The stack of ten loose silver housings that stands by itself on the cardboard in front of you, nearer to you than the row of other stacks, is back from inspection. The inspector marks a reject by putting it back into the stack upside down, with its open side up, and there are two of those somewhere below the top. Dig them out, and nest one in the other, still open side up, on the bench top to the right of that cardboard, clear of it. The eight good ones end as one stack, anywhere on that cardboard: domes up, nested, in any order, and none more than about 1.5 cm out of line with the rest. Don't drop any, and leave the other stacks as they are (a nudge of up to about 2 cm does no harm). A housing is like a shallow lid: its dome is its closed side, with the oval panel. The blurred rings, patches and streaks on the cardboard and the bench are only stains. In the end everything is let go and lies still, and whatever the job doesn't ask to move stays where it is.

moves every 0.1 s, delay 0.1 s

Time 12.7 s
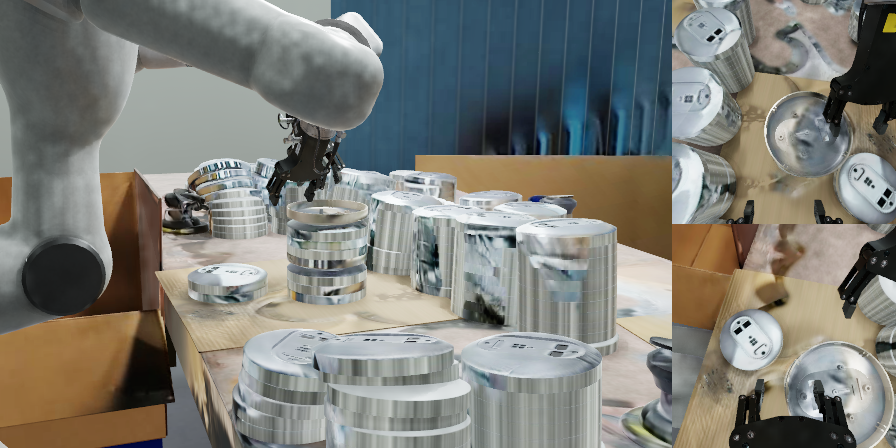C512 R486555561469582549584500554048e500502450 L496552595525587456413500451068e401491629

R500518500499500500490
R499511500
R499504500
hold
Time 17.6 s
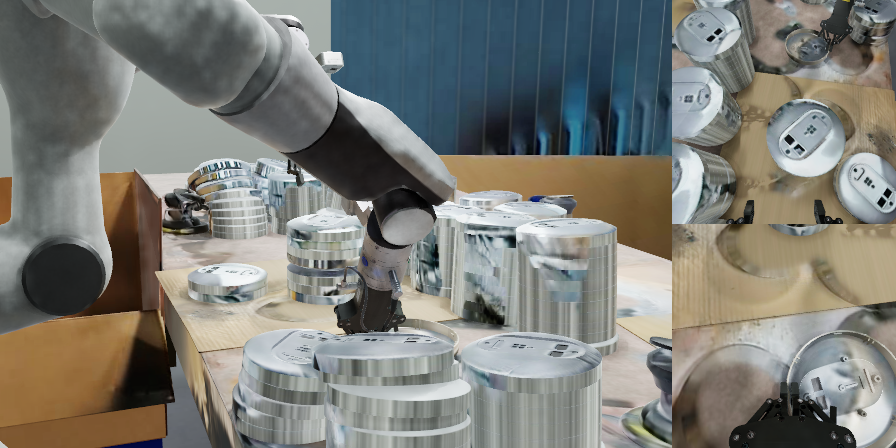C512 R513592494488582556598500522004e478496405 L496552595525587456413500451068e401491629

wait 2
R500499500500500500540 L499501499
R500498500500500500540 L498502498
R500486501500500500540 L497504496
R500474501500500500538 L496505496e498493502
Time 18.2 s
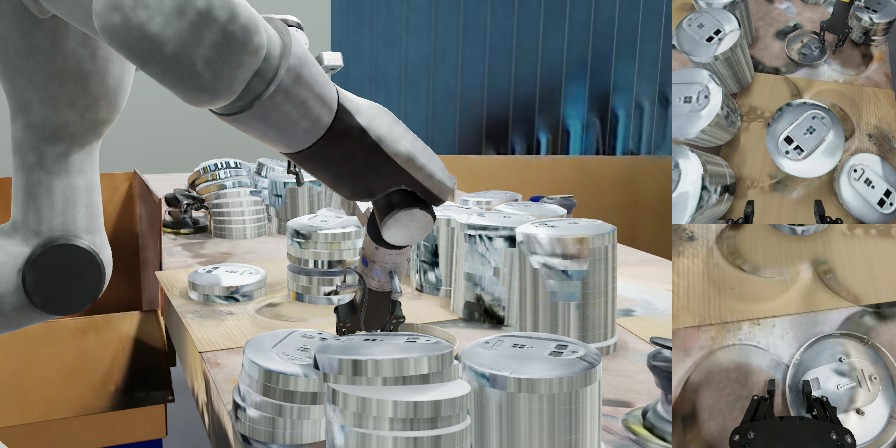C512 R512591494487582556598500522044e478495405 L496553594525587457413500451068e401491630

R502469516500498499525 L495505495e498492503
R501470530499496499513 L495504497
R499471546499493499500 L495504494
R499473553499492499500 L494506492
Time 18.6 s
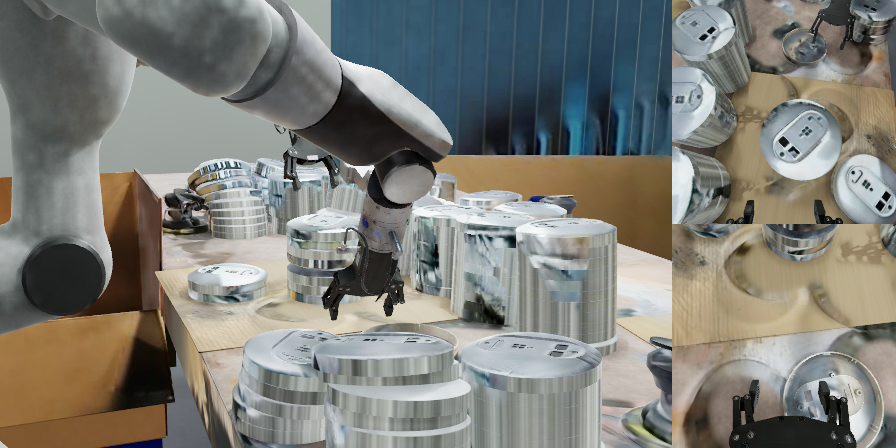C512 R513582501486583553597500525069e480494407 L494554592525587457413500451068e400489630

R499473557500491499500 L493508492
R500473556500491498500 L492508492
R500474555499492498500 L493507493e498496502
R499474555499492499500e523511547 L494506493e499495502
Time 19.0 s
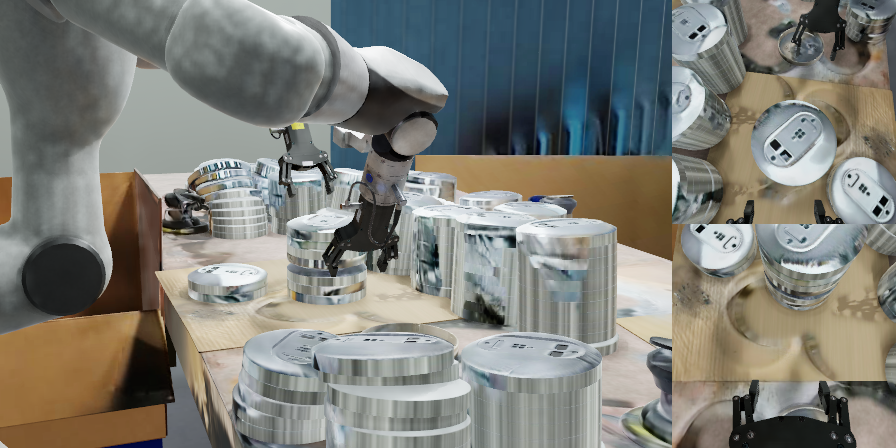C512 R512572522481585549593500536069e489500421 L492557589525587456413500451068e399490630

R500475555499492499500e522506550 L496504496
R499475555499493499500 L496503495
R499478545499494499500 L496503496
R500482535499495499500 L496504496
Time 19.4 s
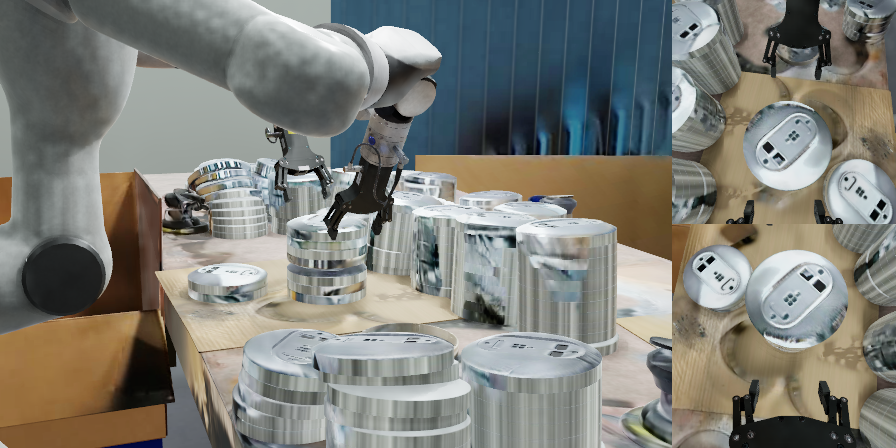C512 R511562546476586545588500547069e498502440 L491559587525587457413500451068e398489631

R501491518499497499500 L497503498
R500496507 L498502499
hold
hold
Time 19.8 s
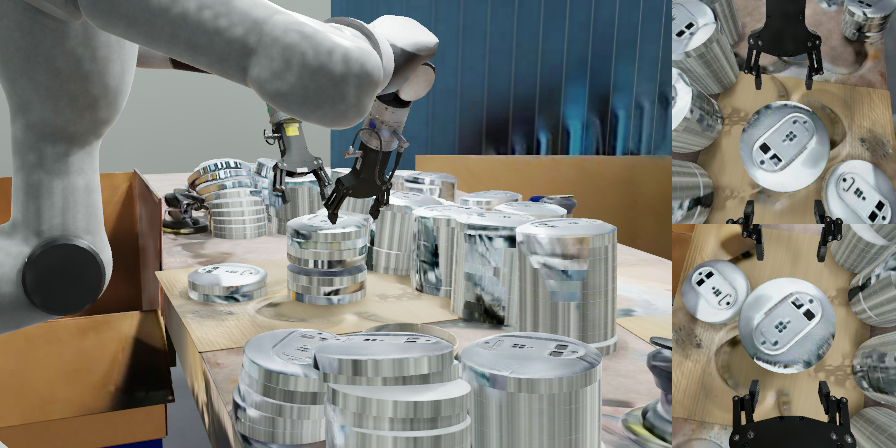C512 R511560550476587544587499549069e500501447 L490559586525587457413500451068e398490630

hold
R500509500 L499510499
R499518501 L499519498
R497531501 L499531496
R496538502 L500538495
R495535501 L499535495
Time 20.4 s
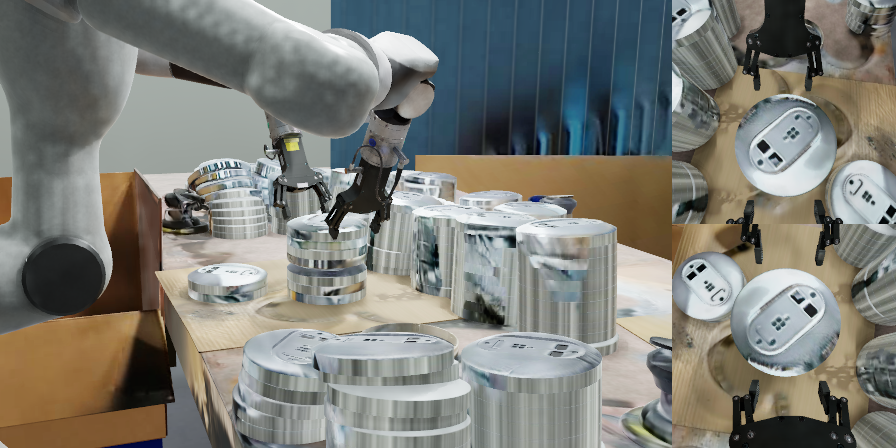C512 R511568551476587544587499549069e499503448 L490568586525587457413501450068e399492629

R495528501 L499528496
R495516504 L502515494
R493508507 L503507491
R496502506 L503502494
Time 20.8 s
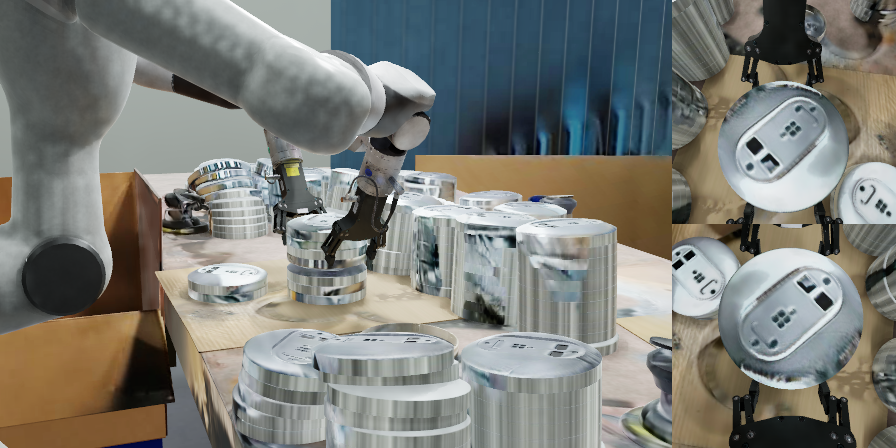C512 R509577552476587544587499549069e497507450 L491577584525587456413500451068e401496628

R498502502 L501501498
hold
hold
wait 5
R499500500500500501479 L500500499500501500480
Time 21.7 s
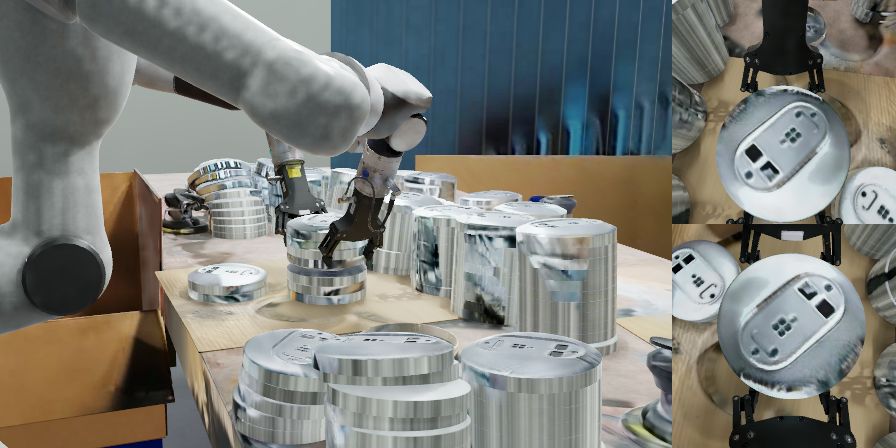C512 R509578553476587544587499549069e497508451 L491577583525587456413500451068e401497627

R499499501500500501479 L500500498500501500480
R498498502500500500486 L500498496500500501486
R497497505501500500495 L501497492499501500495
R497491506 L501491492
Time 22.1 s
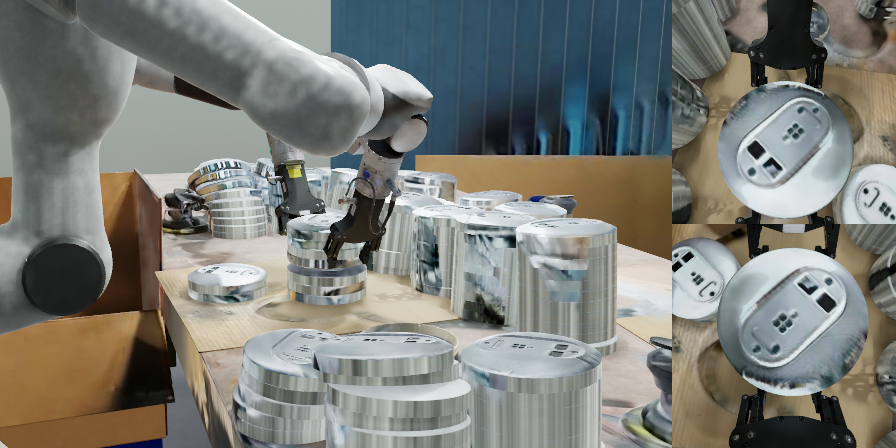C512 R509578552476587542587501549052e497508451 L491578584524588458414500450052e401496627

R497485506 L501486492
R497480506 L501481492
R498477506 L502480492
R498483506 L502485492
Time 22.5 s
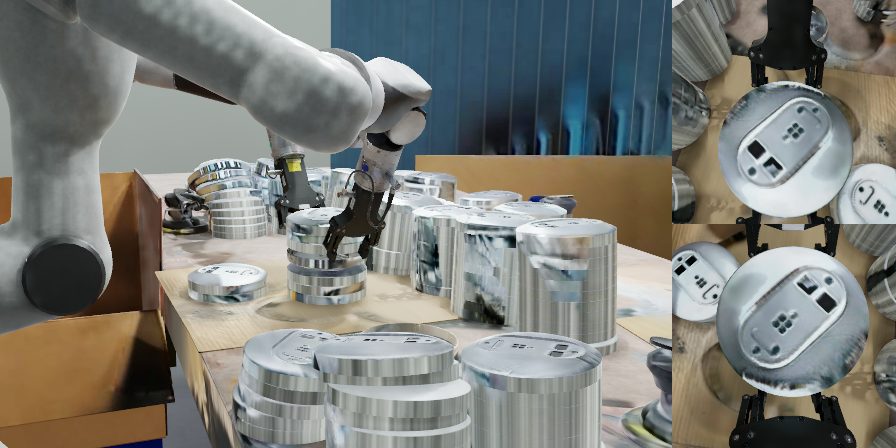C512 R509574552476588542588501548051e497507451 L491574584524588458413500450051e401495628

R498489506 L502491492
R497493505 L501495491
R497493506 L501495491
R497493506 L501495492
R497493506 L501495492
R497493506 L501495491
R497493506 L501495491
R497493506 L501495492
R497493506 L501495492
R497493506 L501495491
R497493506 L501495491
R497493506 L501495492
R482493506 L486495492
R468493507 L472495493
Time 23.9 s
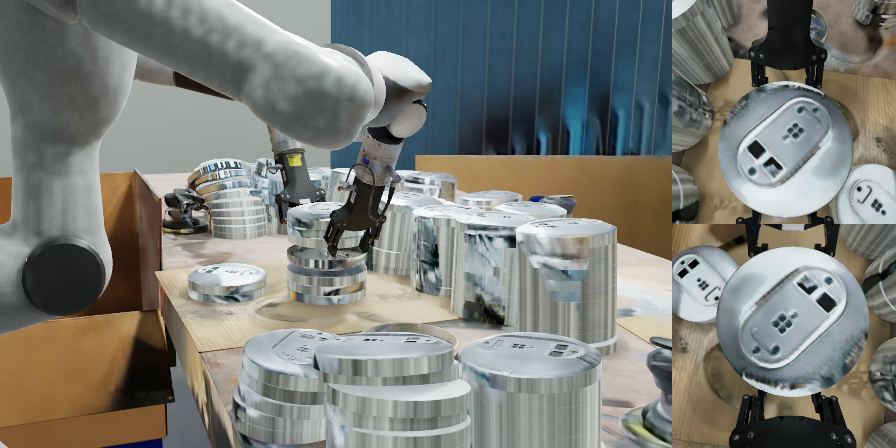C512 R508573552476588542588501548050e497506450 L491572584525588459413501450051e399494629

R453494507502498501500 L457496493
R447493507 L450496494
R443494507502498501500 L447496494
R443494507503498501500 L447497494
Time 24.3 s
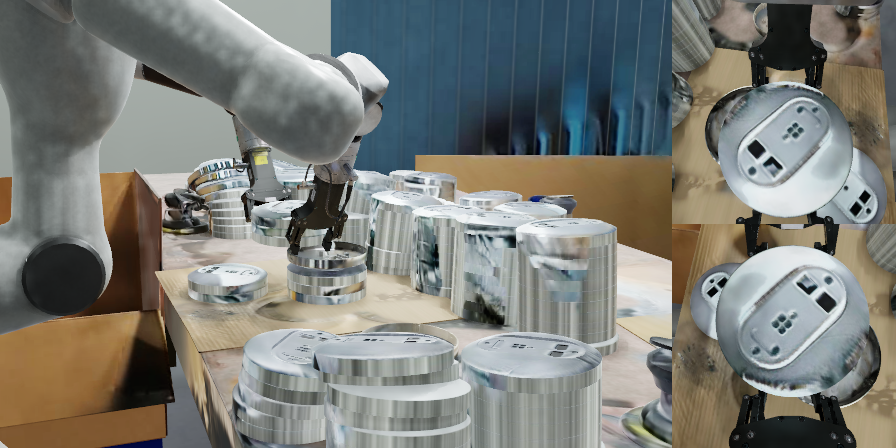C512 R491573553477588542588501548050e495510448 L474572585525588459414501450051e385489631

R442494507503498501500 L446497494
R442494507 L445498494
R456511507 L459514494
R469527506 L473531493
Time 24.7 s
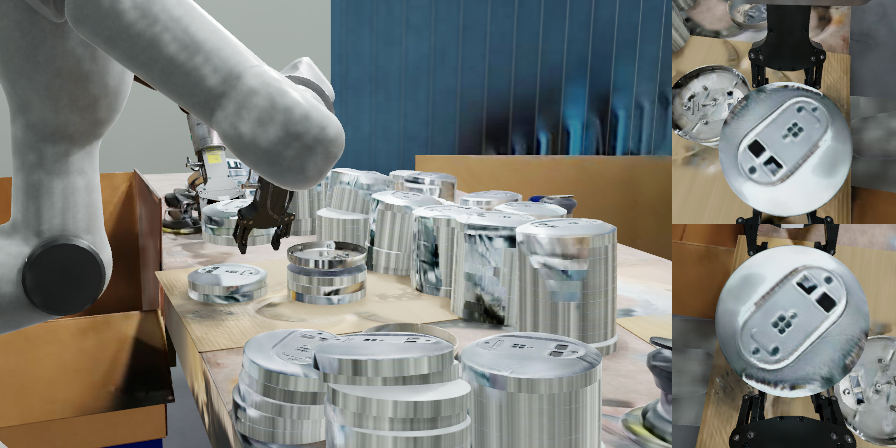C512 R471574554477587543588500548050e491516447 L454573586525587459413501450051e369481631

R482532504 L486534491
R491528503 L495530491
R496518503 L500520491
R496511504 L500512491
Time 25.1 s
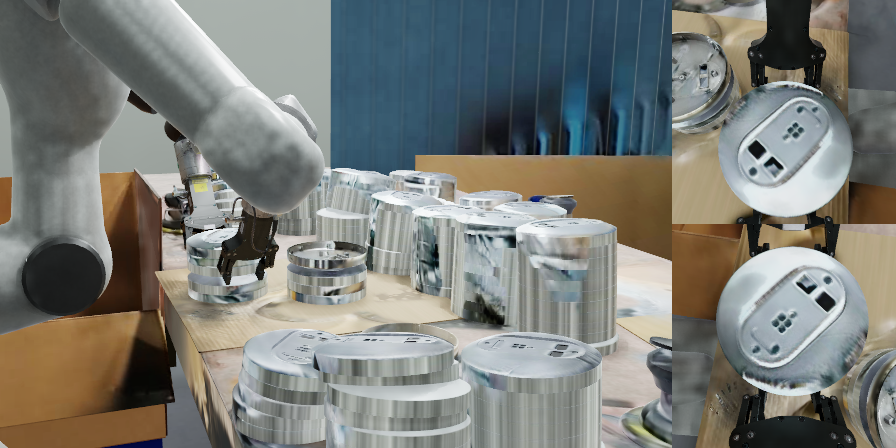C512 R466587554476587543587500549050e486521447 L448586586524588458413500450050e369483630

R501504499 L498505498
R505500493 L496501504
R504499494 L496500504
R501499497 L498501504
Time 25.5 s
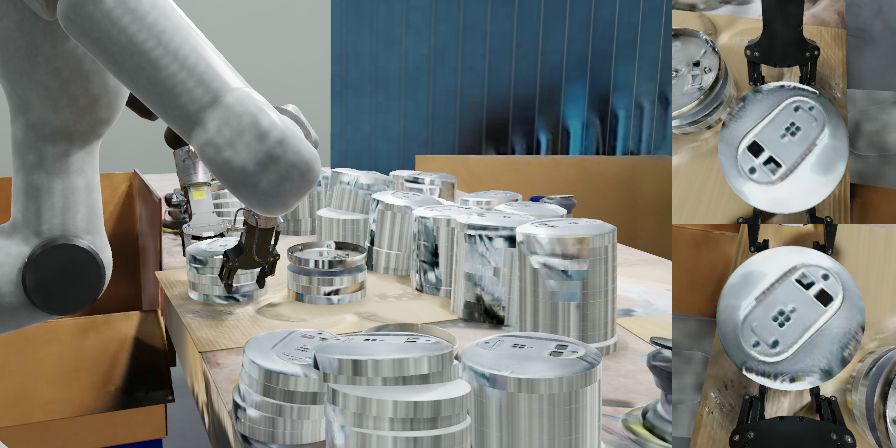C512 R467589553476587544587500549049e486522446 L447588587524587457413500451050e370484630

R499498500
hold
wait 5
R501494499500500500521 L502493505500499500520
R501490497500500500521 L504486509500499500520
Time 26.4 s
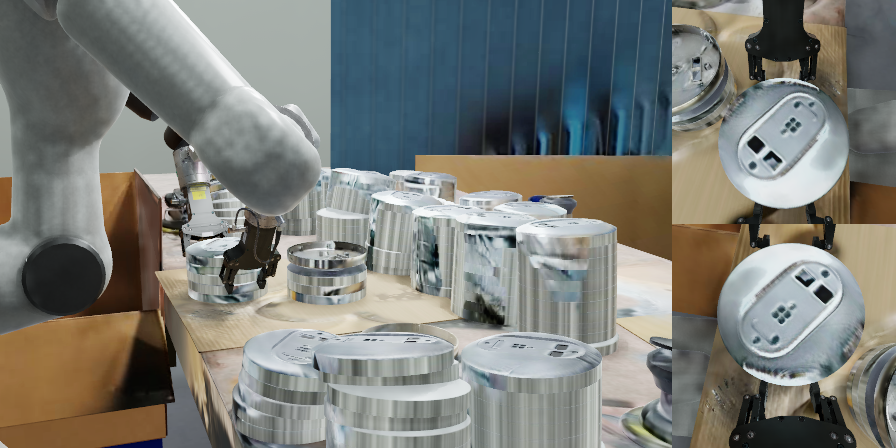C512 R467589552475586544587500549052e486521445 L447588587524587456413500451053e370484630

R506485498500500499514 L520482522501500500514
R508482498 L533482531
R513475500501500500500 L549479526
R516471501502499501500 L556478515
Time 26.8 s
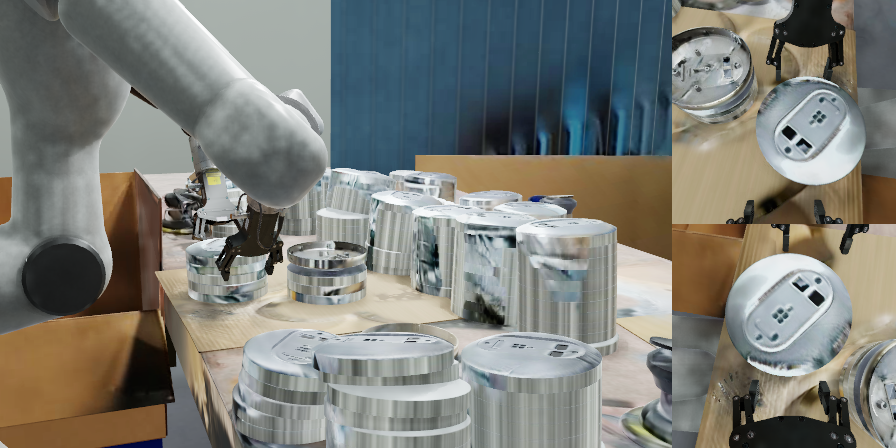C512 R469582551474586544587501550069e488519444 L455582596522587457413498451068e373484631

R524474507503499500500 L560477503
R529479513503499500500 L560476497
R531490516503499501500 L559476493
R529496519503498501500 L559476493
